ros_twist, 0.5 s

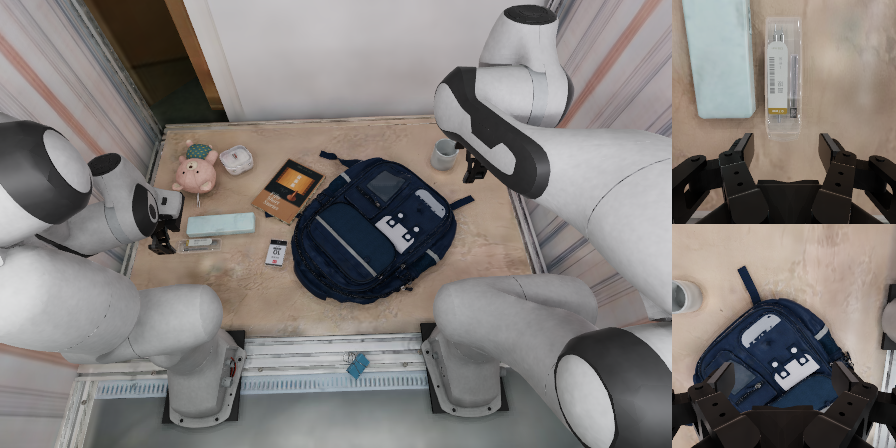R 327 -300 312, 0 0 -100, -100 0 0, 85. L 299 427 65, 0 0 -100, -100 -2 0, 58. Camera -163 -24 951, 48 1 -88, -3 -100 -2

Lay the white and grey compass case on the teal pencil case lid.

right_twist: {linear: {x: 0.000, y: 0.000, z: 0.000}, angular: {x: 0.00, y: 0.00, z: 0.00}}
right_gripper: {position: 0.085}
left_twist: {linear: {x: 0.001, y: 0.000, z: 0.000}, angular: {x: 0.00, y: 0.00, z: 0.00}}
left_gripper: {position: 0.058}
